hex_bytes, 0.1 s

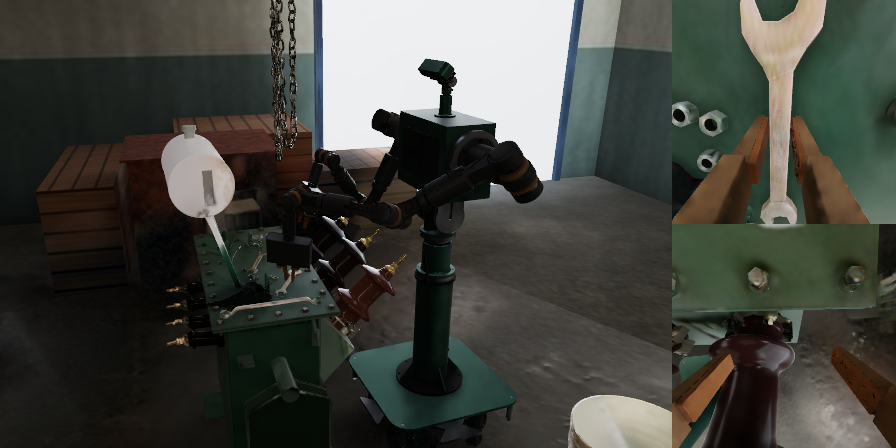R -133 795 2201, -27 96 -9, -31 0 95, 72. L -152 822 1749, -3 98 19, 97 8 -22, 14. Camera 838, 0 34 94, 100 0 0

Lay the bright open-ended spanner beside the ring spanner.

8008008008008008000008118197548127FB7BEFFF
